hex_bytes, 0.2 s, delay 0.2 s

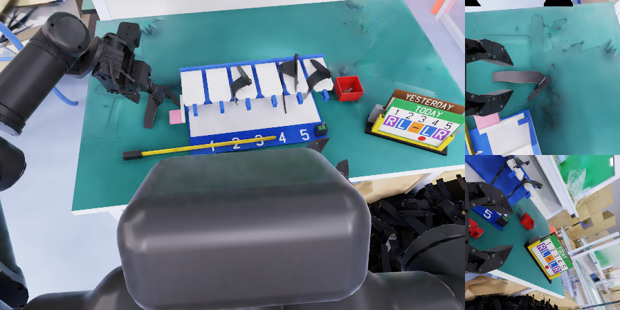R 255 684 400, 53 25 81, 67 47 -57, 69. L -242 697 580, -1 96 29, 99 5 -14, 52. Camera 775, 0 87 50, 100 0 0

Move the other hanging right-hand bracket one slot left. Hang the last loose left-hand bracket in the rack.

7B16D67FC8C58157275A07FA803802800800800844
